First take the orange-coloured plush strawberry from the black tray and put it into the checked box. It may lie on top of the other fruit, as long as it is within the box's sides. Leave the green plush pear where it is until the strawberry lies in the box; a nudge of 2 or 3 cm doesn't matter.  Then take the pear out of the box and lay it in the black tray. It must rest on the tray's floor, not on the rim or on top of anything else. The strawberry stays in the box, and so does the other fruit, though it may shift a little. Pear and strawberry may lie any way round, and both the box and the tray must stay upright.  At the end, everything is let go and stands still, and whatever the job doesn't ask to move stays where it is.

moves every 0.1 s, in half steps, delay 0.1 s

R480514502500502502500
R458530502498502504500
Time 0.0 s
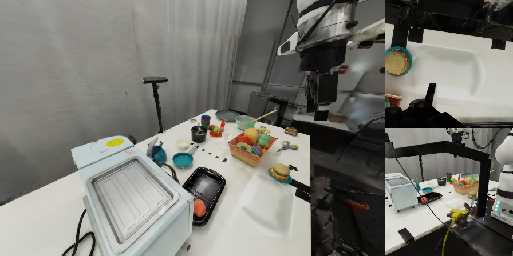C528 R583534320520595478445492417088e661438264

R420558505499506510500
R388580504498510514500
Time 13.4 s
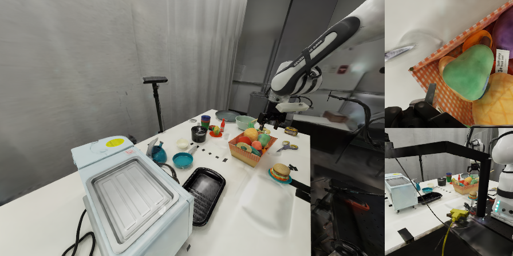C528 R614589401501600499401501487088e633453309

R498580502
R495576509
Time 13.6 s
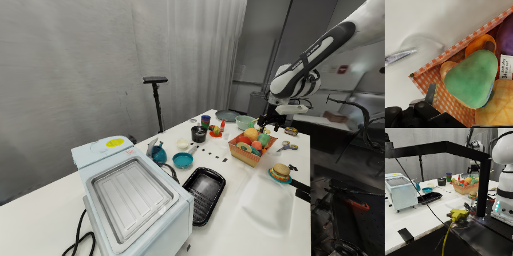C528 R614593400502600498401502487088e632455310

R491556511503498506500
R489544513505498508500
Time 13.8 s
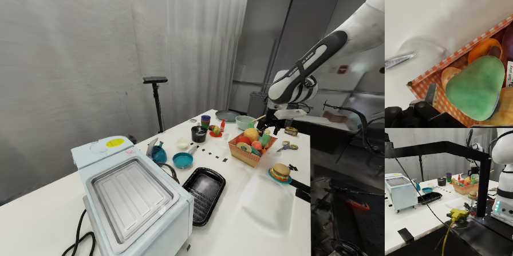C528 R615598399503600498401503487088e631457312

R488536515505498508500
R488532515505498508500
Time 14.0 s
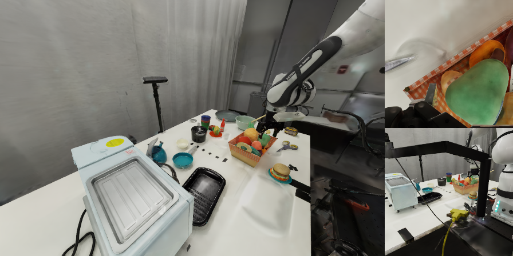C528 R615601399503600497401503487088e630458314

R487532513505498508500
R487530513505498508500
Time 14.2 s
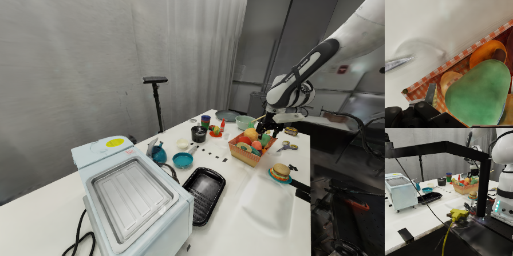C528 R615603400503600497401503487088e629459315

R489528513505496508500
R489528513505496508500
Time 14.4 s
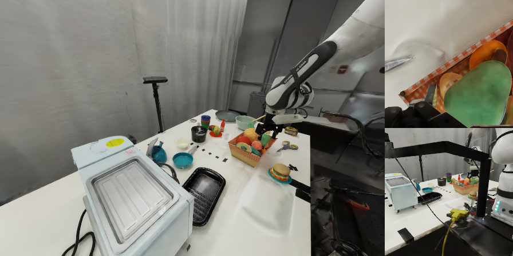C528 R615604400503600497401503487088e629460316

R489528513505498508500
R489524511505498506500
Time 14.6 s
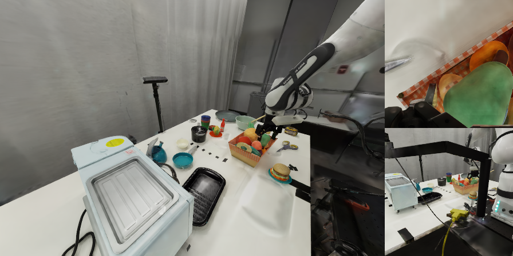C528 R615605400503600497401503487088e629461316

R489520511505498506500
R489514511505498506500
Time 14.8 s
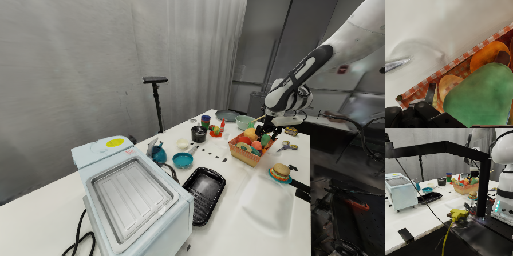C528 R615606400503600497401503487088e628461317

R489512511505498508500
R489510511505498508500
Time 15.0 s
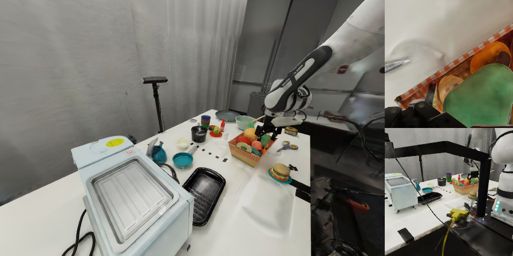C528 R615607400503600497401503487088e628462317

R489510511505498508500
R493508509505498506500
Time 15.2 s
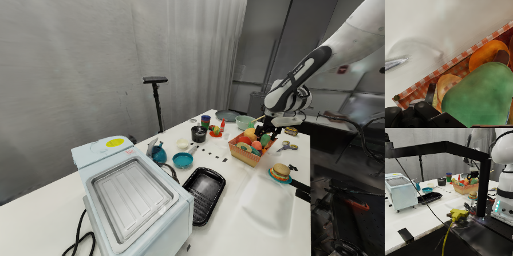C528 R614607400502600498401502486088e628462317

R497506506
R498504502
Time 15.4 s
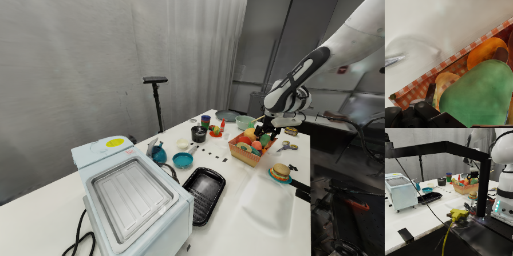C528 R614608401501600499401500486088e628462318

hold
hold
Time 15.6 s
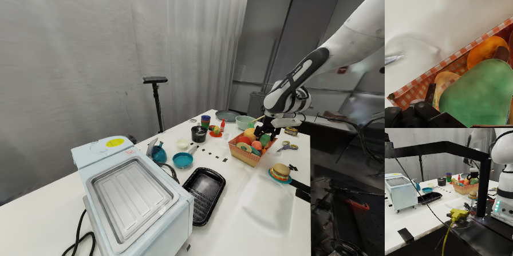C528 R614608401500600500401500486088e628462318

hold
hold
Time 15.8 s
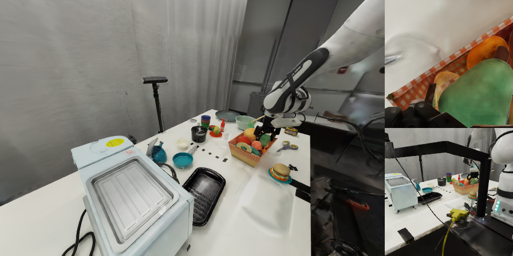C528 R613608401500600500401500486088e628462318

R500498498500500500460
R500498498500500500460
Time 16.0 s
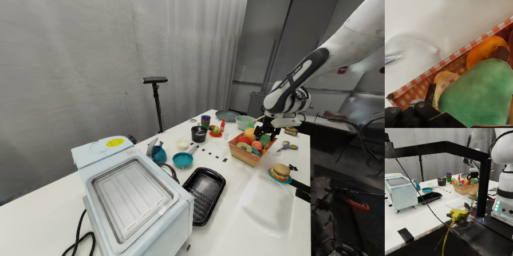C528 R613608401500600500401500486086e628462318

R500498498500500500460
R500498498500500500460
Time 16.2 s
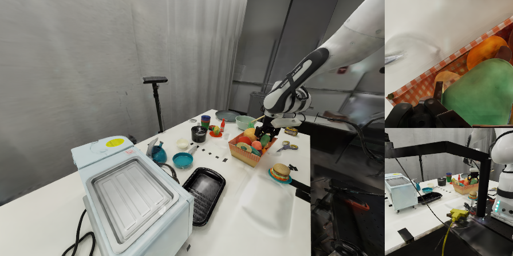C528 R613608401500600500401500486071e628462318

R500498498500500500460
R500498498500500500460
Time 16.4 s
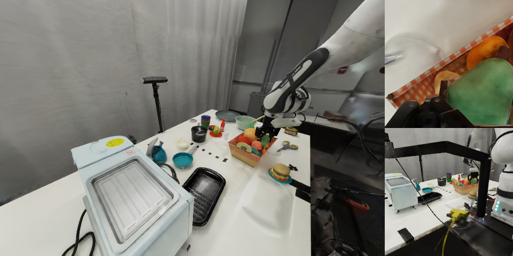C528 R613608401500600500401500486066e628462318

R500498498500500500460
hold
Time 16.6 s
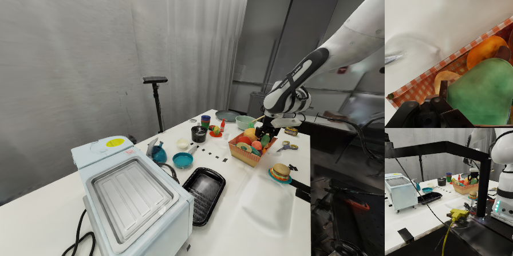C528 R613608401500600500401500486066e628462318

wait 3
R503478494
R507458489
R509420487
R512388481
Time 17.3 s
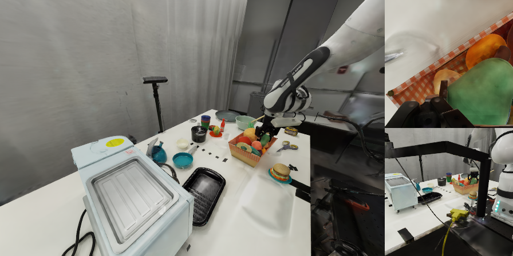C528 R613607402499600501401499486066e629461317

R484366460
R453356437496500496490
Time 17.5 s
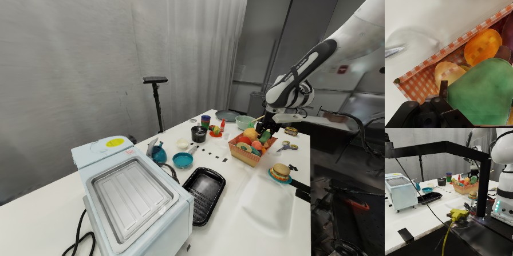C528 R613600403498600502401498485066e631458314

R410384407495502494490
R383416386495502494490
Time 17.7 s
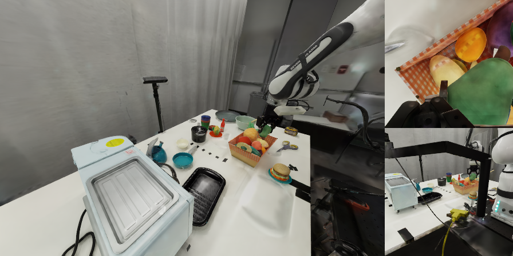C528 R608590400498600502401498485066e633453308

R370452375495502492490
R368476375495504492490
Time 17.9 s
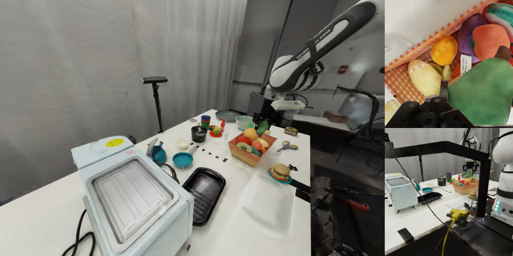C528 R597583393497600501401497484066e633449302

R371490381495504492490
R371496387497504492490
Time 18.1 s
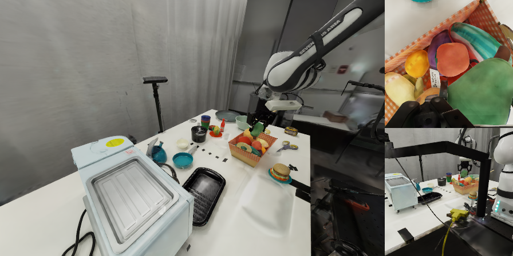C528 R585581384497600501401497484066e632448298

R374496393497504492490
R372496395499504492490
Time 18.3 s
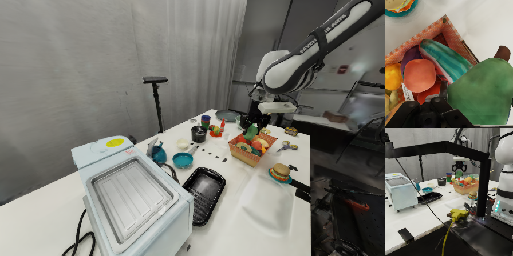C528 R573581376497600500401497484066e629448295

R371494401499504492490
R365494406501504492490
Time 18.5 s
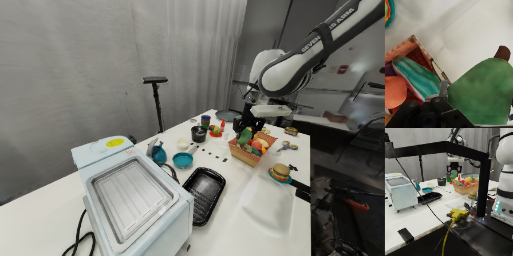C528 R562581367496600499401496484066e627448293

R364502412501504490490
R360514416501504490490
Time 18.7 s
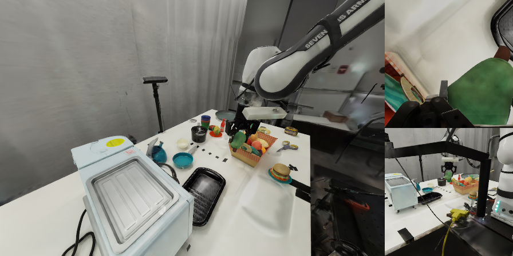C528 R551580358496600499401496484066e625448291

R363548422501504490490
R368576430501504488490
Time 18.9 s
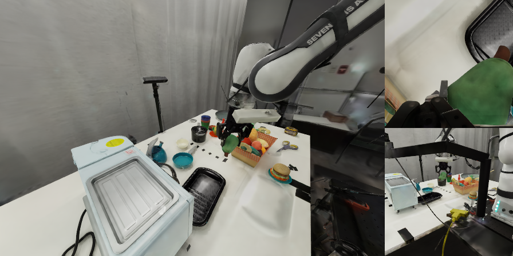C528 R540580350495600499401495484066e621450289

R390618445501504488490
R407648462501504490490
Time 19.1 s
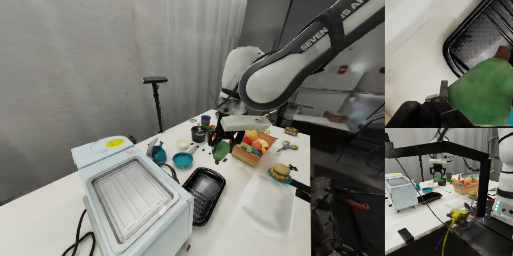C528 R531584343496600498401496484066e615453289

R434664485503504492490
R454666501503504494490
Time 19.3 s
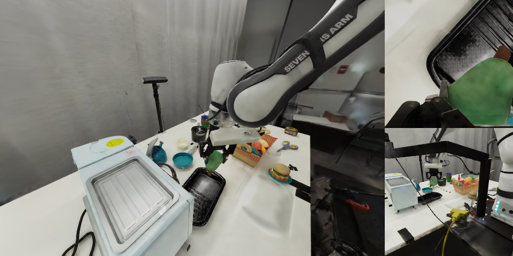C528 R524593338498600498401497484066e608458290

R471646511503506494490
R479624514504506496490
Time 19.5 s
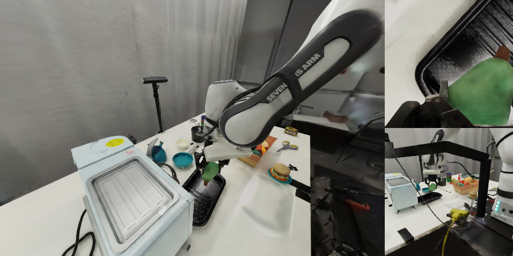C528 R522605337499600498401499484066e602465293

R481592512504506498490
R483568510
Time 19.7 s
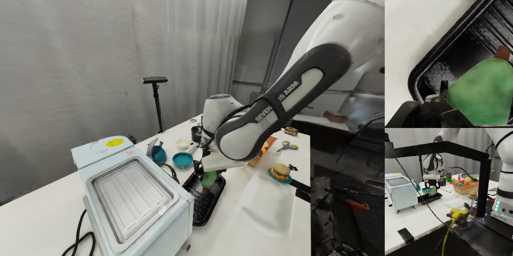C528 R522614338500600499401500484066e597471294

R485542506
R487526505
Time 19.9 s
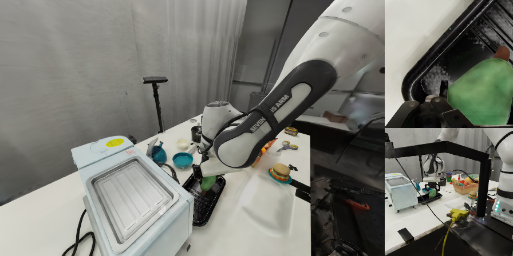C528 R521619338500600499401500484066e595474295

R488516503500504498522
R490512503500504498522
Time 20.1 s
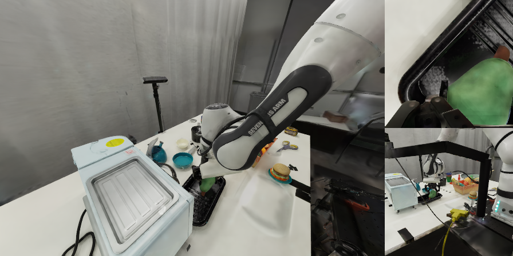C528 R521620339500600499401500484065e595475296

R492512501500504498522
R494512501500504498516
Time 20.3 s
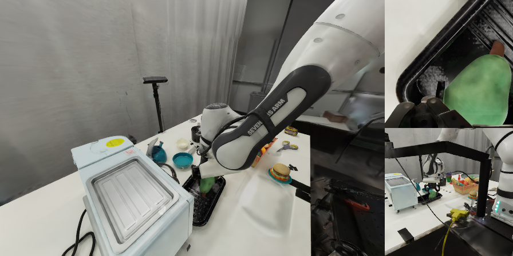C528 R520620339499600499401499484076e595475296

R496512500500504498507
R498512500
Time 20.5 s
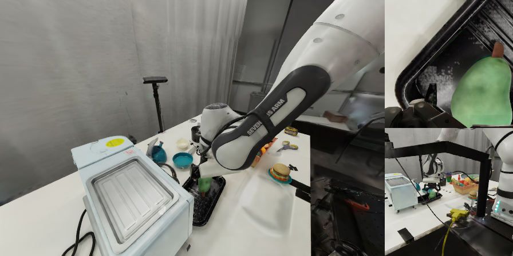C528 R520620339499600499401499484088e594475296

R498510500
R500506500
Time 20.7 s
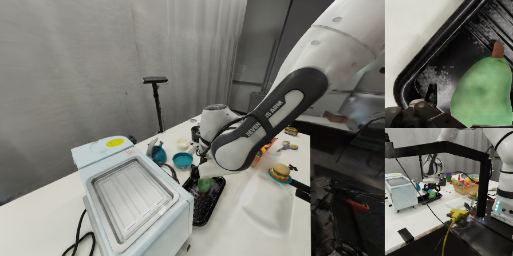C528 R520621339500600499401499485088e594476296

hold
hold
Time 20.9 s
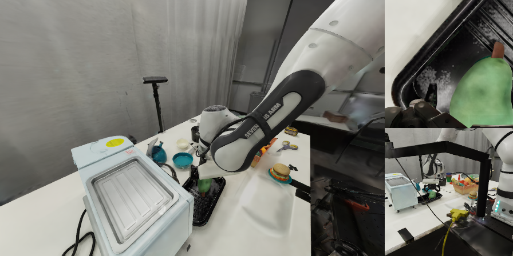C528 R520622339500600499401500486088e594477296

R502496498
R502496498
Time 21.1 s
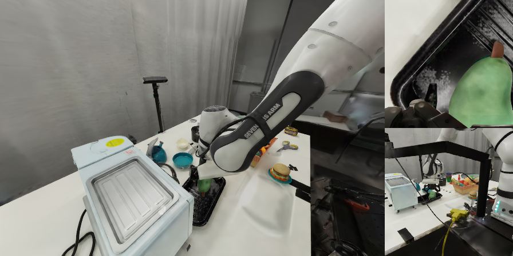C528 R519622339500600499401500486088e593477296

R504496498
R504496500
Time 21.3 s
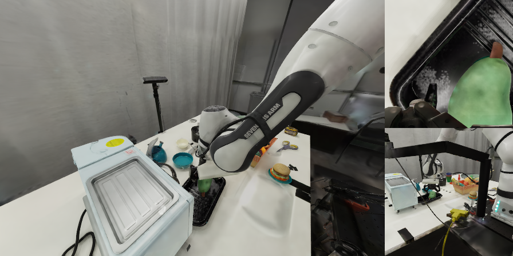C528 R519622339500600499401500486088e593477296

R504496502
R504496502
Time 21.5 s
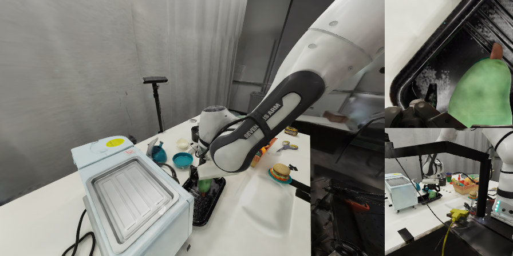C528 R519622339500600499401500486088e593477296

R504496502
R502496502
R502496502
R502496500
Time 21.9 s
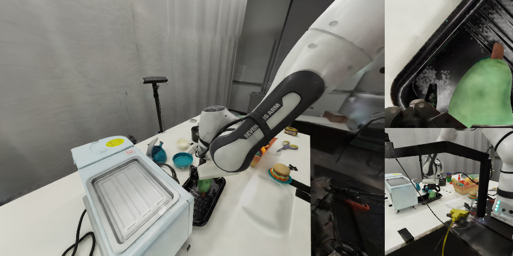C528 R520622339500600499401500486088e593477296

R502496500
R502496498
R502496498
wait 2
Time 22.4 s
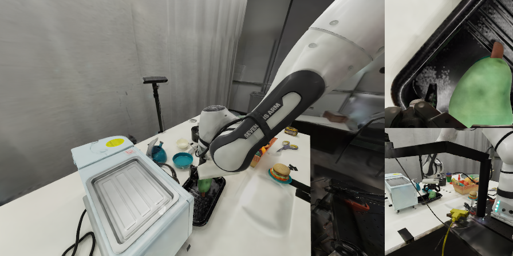C528 R520622339500600499401500486088e593477296

hold
hold
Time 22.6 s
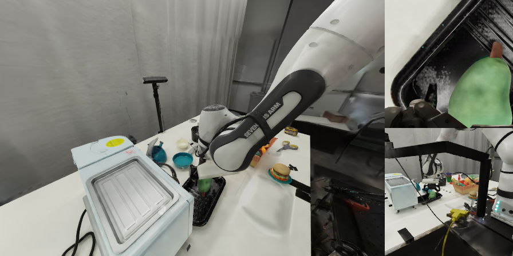C528 R519621339500600499401500486088e593477296

hold
R504470500
R504438500
R504394498
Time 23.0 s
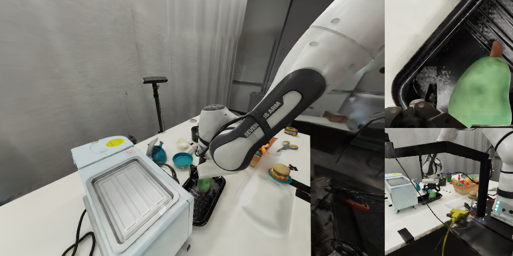C528 R519620339500600499401500486088e594476295

R504360498
R508356495
